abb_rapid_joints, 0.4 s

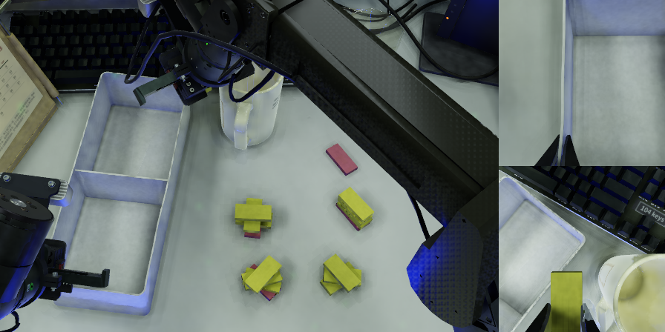R joints 38 131 132 -62 5 5, 443 27 153, 40 22 -89, 53 -85 2, 19. L joints -32 66 33 -21 -16 -19, 260 189 60, 56 -8 -83, -14 -99 0, 2. Camera -5 -5 711, 51 -4 -86, -1 -100 4
T_ROB_R: MoveAbsJ [38.4,130.5,131.7,-62.1,4.9,4.8], vmax, fine, tool0;
T_ROB_R: g_MoveTo 19.0;
T_ROB_L: MoveAbsJ [-32.3,66.4,32.7,-21.3,-15.6,-19.4], vmax, fine, tool0;
T_ROB_L: g_MoveTo 2.1;

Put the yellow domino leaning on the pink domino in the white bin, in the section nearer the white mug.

T_ROB_R: MoveAbsJ [40.5,137.3,139.7,-61.5,1.7,-5.0], vmax, fine, tool0;
T_ROB_R: g_MoveTo 7.7;
T_ROB_L: g_MoveTo 0.3;
